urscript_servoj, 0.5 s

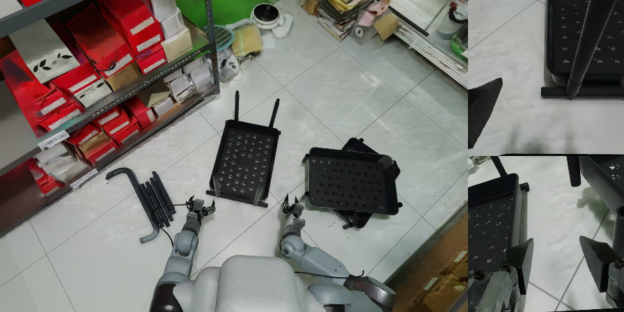R joints -59 43 -29 102 61 23 49, 458 -236 196, 88 -9 -46, -21 -96 -21, 46. L joints 93 -76 -29 -116 -11 30 1, 416 211 231, 80 -11 -58, -14 -99 0, 101. Camera 78 51 1573, 39 2 -92, 6 -100 1
servoj([-1.0306, 0.7490, -0.5102, 1.7749, 1.0630, 0.3950, 0.8486]) # right
rq_move(140) # right
servoj([1.6188, -1.3255, -0.5023, -2.0250, -0.1842, 0.5209, 0.0169]) # left
rq_move(0) # left

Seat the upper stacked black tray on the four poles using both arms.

servoj([-1.1029, 0.7045, -0.3576, 1.8306, 1.2171, 0.4268, 0.9508]) # right
rq_move(139) # right
